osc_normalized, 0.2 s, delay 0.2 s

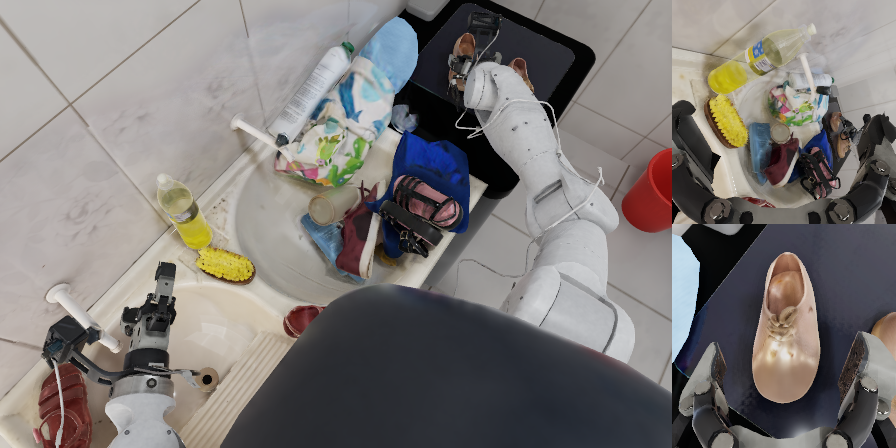R 357 -878 62, 44 -74 -50, -87 -50 -3, 101. L 486 -10 247, 69 -69 -23, -27 -53 81, 120. Camera 152 -14 892, 24 -34 -91, -81 -58 0

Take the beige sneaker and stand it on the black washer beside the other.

[0.000, 0.041, 0.121, -0.003, -0.008, -0.006, -1.00, 0.000, 0.000, 0.000, 0.000, 0.000, 0.000, -1.00]
